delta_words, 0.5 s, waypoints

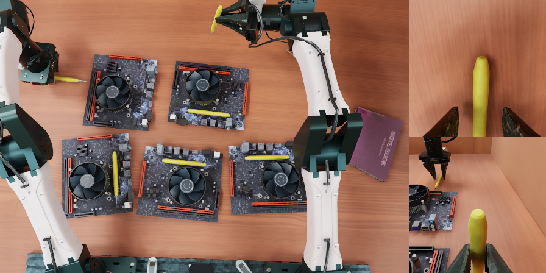R 44 710 440, -97 21 15, 15 -2 99, 10. L -397 843 348, 0 100 0, 11 0 99, 33. Camera 863, 1 98 21, 100 -1 0

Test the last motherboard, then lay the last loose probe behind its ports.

R right 0 close 10 L down 5 tipaway 0 close 4
